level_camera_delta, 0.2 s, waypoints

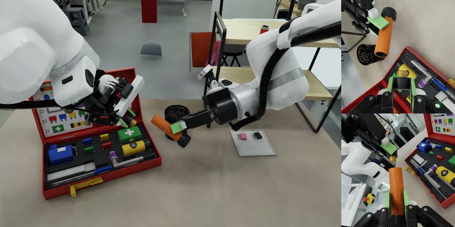R 21 406 459, -92 23 -32, -11 62 78, 26. L -102 371 456, 40 88 26, -45 44 -78, 26. Camera 582, 2 61 79, 100 -3 0

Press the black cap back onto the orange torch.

R478504492492492503474 L495494502508508500474
